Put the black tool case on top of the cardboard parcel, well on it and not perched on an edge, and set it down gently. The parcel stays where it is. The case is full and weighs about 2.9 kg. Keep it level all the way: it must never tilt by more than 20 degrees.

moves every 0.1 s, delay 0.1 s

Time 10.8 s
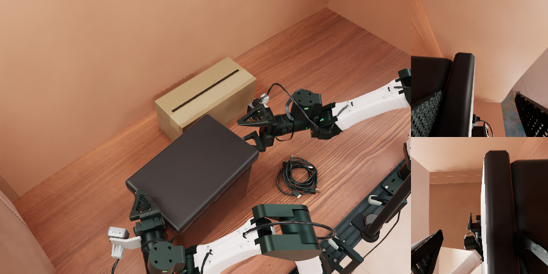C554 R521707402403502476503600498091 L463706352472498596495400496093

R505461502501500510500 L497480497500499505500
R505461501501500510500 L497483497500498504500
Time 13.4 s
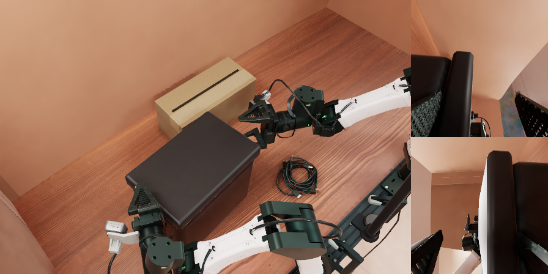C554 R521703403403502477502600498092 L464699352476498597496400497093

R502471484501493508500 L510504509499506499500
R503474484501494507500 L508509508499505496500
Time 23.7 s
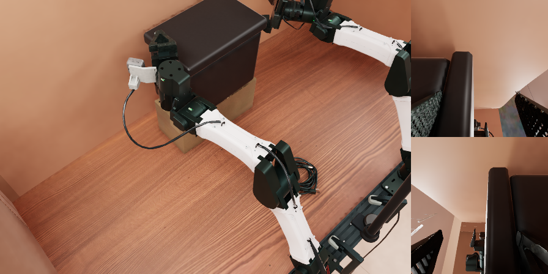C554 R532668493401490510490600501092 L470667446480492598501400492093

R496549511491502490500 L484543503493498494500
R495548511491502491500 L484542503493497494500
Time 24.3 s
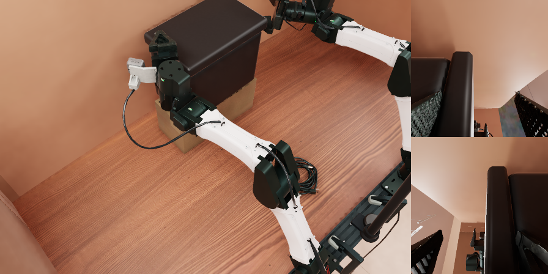C554 R533668492401491510491600500092 L470667446481492598501400492092

R492543511493501492500 L488539505494498495500
R492540510494500493500 L488539506493498495500
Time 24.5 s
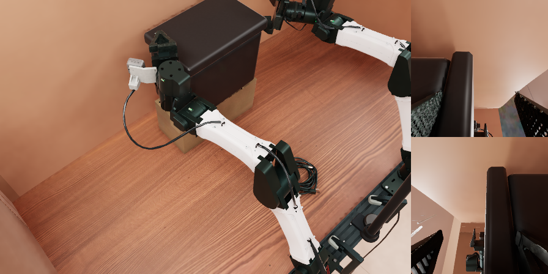C554 R533668492401492511491600500091 L470668446480492598501400492091

R492540510494500493500 L488539506493499495500
R492538509494500494500 L488539506493499495500
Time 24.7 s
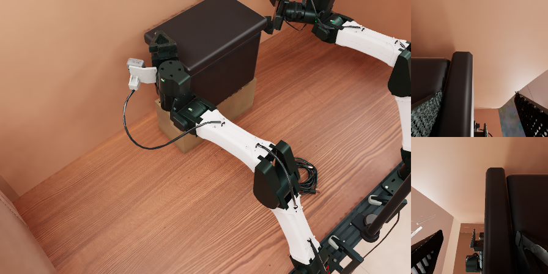C554 R533669493401492511492600500091 L470668446480492598501400492091

R491536508495500494500 L489538506494499495500
R492527506497499496500 L489538506494499496500
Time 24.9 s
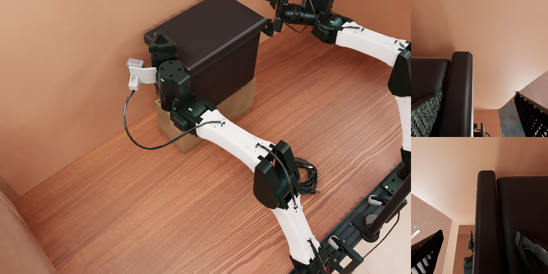C554 R533674494401496513496600496091 L470668446479492598500400492091

R494511502 L490536506494500495500
R498495498 L492533506494500495500
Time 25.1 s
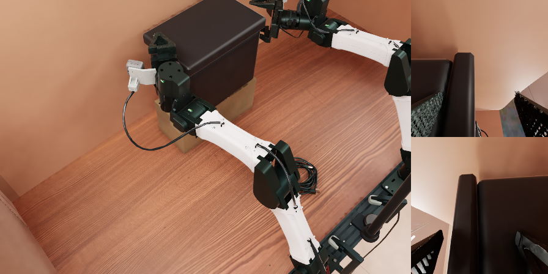C554 R531682496401501512500600492091 L469669446479493597501400493091

R500489497502499502500 L493530506495501495500
R500489497502500502500 L493530506495501494500
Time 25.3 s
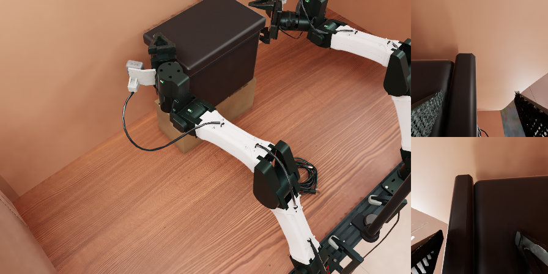C554 R531682496401501512500600492091 L469669446478493597502400494091

R500489497502500502500 L494528507496501494500
R500490498 L497519506498501496500
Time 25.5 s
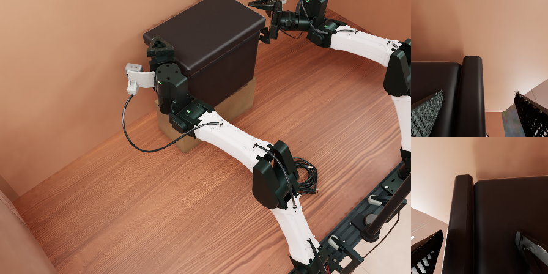C554 R531682496401501512500600492091 L467674446477497597498400497091

R500490498 L501500502
R500490498 L505482498503501502500
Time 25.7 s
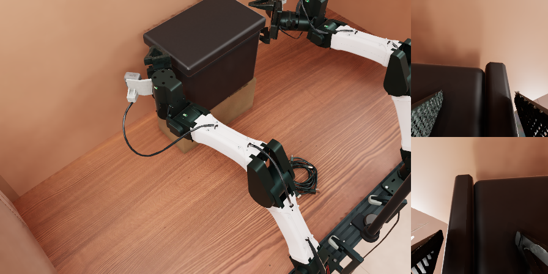C554 R531682496401501512500600492091 L465682448477502597494400501091

R500490498 L505478497504501503500
R500490498 L505478497504500503500
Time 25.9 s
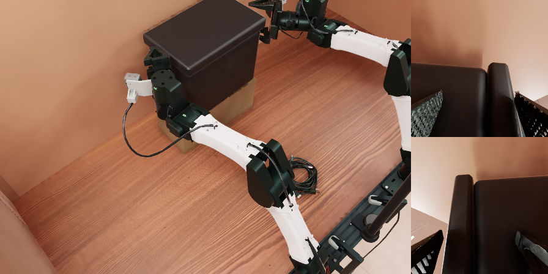C554 R531682496401501512500600493091 L465683448478502597494400501091

R500490498 L504479497503500503500
R500492498 L504481496503500503500
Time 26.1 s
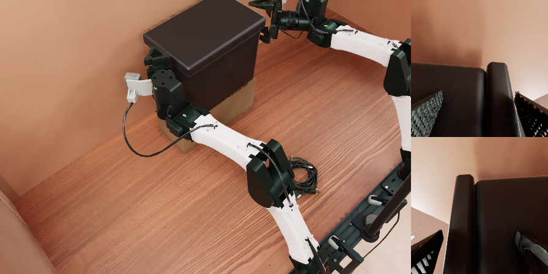C554 R531681496401500512500600493091 L465682448478502598494400500091

R500495498 L503481496503500503500
R500496498 L504482497502500503500
